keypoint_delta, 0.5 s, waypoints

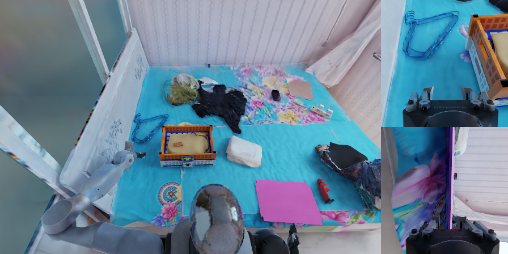R 611 1234 310, 33 10 94, 1 -100 10, 32. L -338 1044 711, 4 76 64, 100 0 -7, 53. Camera 1236, 0 74 67, 100 0 0

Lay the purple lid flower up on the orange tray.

R512498530499495501499504500 L500500500504500499495500500
